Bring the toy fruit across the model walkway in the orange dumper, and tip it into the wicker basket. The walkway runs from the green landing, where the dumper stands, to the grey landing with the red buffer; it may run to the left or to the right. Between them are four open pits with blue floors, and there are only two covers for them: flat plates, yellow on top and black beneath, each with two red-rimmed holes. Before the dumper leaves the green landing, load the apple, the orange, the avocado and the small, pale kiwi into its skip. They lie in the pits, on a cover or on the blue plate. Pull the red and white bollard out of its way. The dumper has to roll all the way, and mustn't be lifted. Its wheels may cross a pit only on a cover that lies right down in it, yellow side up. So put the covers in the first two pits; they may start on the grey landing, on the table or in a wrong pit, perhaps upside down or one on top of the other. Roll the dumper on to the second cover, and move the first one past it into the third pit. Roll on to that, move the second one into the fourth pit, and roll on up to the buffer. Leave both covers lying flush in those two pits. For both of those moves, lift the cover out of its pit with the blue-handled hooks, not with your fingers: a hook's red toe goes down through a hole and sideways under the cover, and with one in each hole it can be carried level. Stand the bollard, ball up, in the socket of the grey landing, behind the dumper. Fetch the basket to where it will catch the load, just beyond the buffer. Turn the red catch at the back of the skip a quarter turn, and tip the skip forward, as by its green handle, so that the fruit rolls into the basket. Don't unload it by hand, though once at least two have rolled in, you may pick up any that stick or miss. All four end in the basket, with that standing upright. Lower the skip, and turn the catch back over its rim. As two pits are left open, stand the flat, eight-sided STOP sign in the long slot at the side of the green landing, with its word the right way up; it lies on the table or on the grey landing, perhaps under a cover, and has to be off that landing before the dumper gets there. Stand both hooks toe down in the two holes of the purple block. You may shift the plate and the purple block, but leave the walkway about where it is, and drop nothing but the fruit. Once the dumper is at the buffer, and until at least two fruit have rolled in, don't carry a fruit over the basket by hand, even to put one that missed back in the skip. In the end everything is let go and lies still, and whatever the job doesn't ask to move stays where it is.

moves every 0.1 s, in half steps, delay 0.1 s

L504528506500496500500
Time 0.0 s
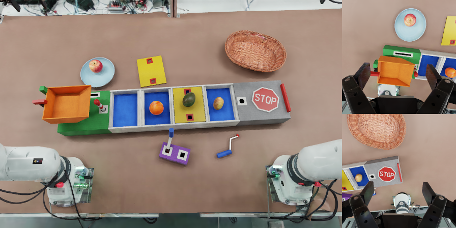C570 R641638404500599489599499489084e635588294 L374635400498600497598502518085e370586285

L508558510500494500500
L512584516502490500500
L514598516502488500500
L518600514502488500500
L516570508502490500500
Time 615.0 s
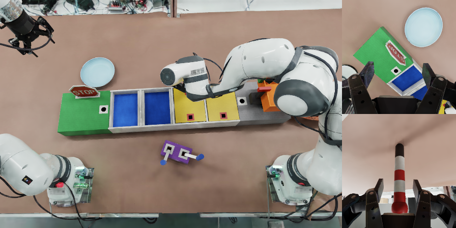C570 R522734406533571562412500548054e587618318 L373661378499600501563500578076e350588259

hold
hold
hold
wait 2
R498500502500500498460
R500500500500502500460
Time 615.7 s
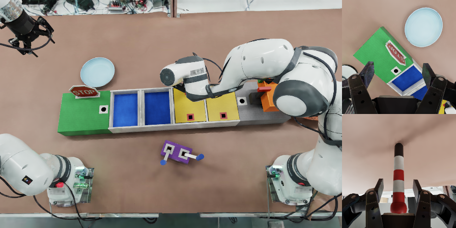C570 R522734407534571562412500547052e587619318 L373661378499600501563500578076e350588259

R500500500500500500460
R500500500500500500464
R502500500500500500479
R502500500500500500479
R502500500500500500479
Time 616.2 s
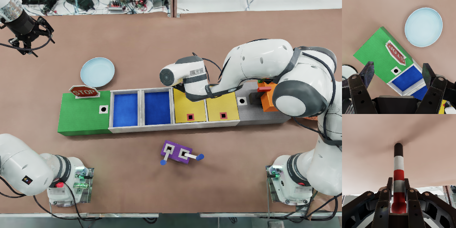C570 R522734407534571562412500547020e586618318 L373661378499600501563500578076e350588259

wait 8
R500480498
R500462498
R500444498
R502428496
R502414492
R504406488
R528404483494506500490
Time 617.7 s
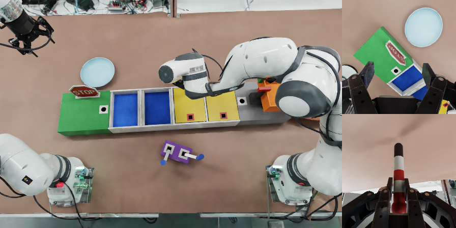C570 R521725409533569565412499547020e588616316 L373661378499600501563500578076e350588259

R552404479492510502490
R581422478490516502490
R603442476488518502490
R615460473488520502490
R617468463488520504490
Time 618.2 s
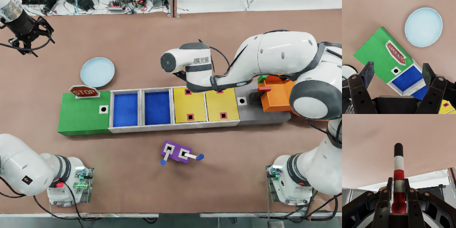C570 R531712411539569561417498555020e594609313 L373661378499600501563500578076e350588259

R617470455488522504490
R613468449490524504490
R608466434492524504490
R602468420494526504490
R598470412496526504490
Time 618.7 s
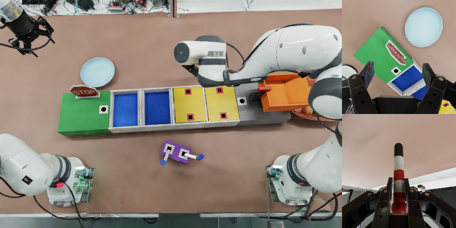C570 R549708407547571553425500566020e601602309 L373661378499600501563500578076e350588259

R590472400496526504490
R582474392496526504490
R579474388498526504490
R575474386498526504490
R573476386500526502490
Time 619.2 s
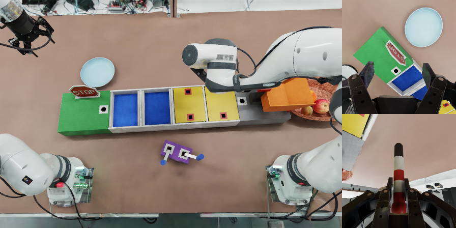C570 R562705393554571545436501577020e607595301 L373661378499600501563500578076e350588259

R573476386500524502490
R571476386500524502490
R571476384500524502490
R571476384500526502490
R571476384500526502490
